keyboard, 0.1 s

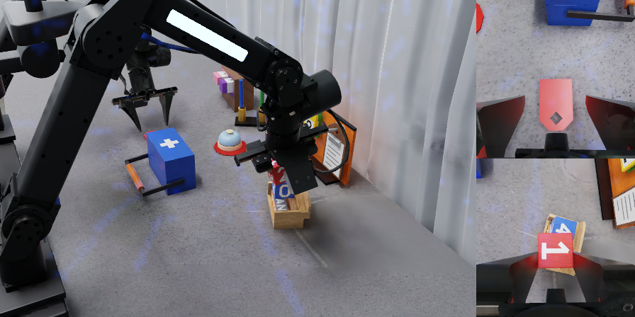R 80 477 748, 5 88 46, 93 -21 29, 40. L -217 569 1085, 24 86 -45, -89 1 -46, 68. Camera 611, 0 53 85, 100 0 0

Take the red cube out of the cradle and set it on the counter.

R> a4 r7 w1 k1 q3 l3 x10 L> x1
